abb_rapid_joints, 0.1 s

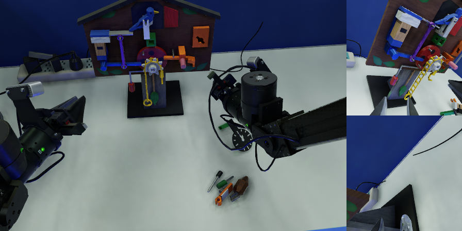R joints 21 110 54 41 7 57, 503 -135 120, 93 23 -30, -10 -62 -78, 16. L joints -11 88 28 63 18 -24, 404 168 189, 87 -49 0, -44 -79 43, 19. Camera -43 22 618, 68 -6 -73, -9 -100 0
T_ROB_R: MoveAbsJ [20.7,110.3,54.2,41.1,7.0,56.8], vmax, fine, tool0;
T_ROB_R: g_MoveTo 15.6;
T_ROB_L: MoveAbsJ [-11.2,88.1,28.3,62.6,18.2,-24.1], vmax, fine, tool0;
T_ROB_L: g_MoveTo 18.8;

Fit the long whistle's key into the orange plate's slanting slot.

T_ROB_R: MoveAbsJ [20.0,109.7,57.0,30.1,11.7,42.5], vmax, fine, tool0;
T_ROB_R: g_MoveTo 14.5;
T_ROB_L: MoveAbsJ [3.6,90.1,22.1,77.6,37.3,-14.1], vmax, fine, tool0;
T_ROB_L: g_MoveTo 17.7;
